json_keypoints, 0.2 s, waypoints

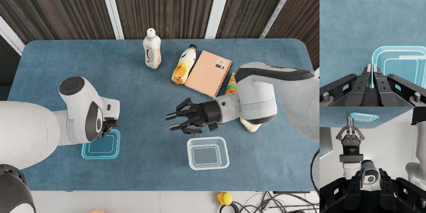R 457 -41 180, -28 96 0, -96 -28 0, 27. L 480 208 38, -2 -7 -100, -100 -2 2, 2. Camera 198 -20 873, 41 3 -91, 3 -100 -2
{"right": {"points": [490.5, -156.4, 180.4, 479.2, -34.6, 180.0, 434.1, -47.9, 180.0]}, "left": {"points": [482.5, 216.4, 157.2, 468.8, 208.1, 37.8, 491.3, 208.5, 37.3]}}

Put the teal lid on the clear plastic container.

{"right": {"points": [490.7, -156.2, 180.4, 479.1, -34.5, 179.9, 434.3, -47.8, 179.9]}, "left": {"points": [474.7, 237.9, 218.4, 464.9, 204.5, 103.1, 485.3, 204.6, 103.2]}}
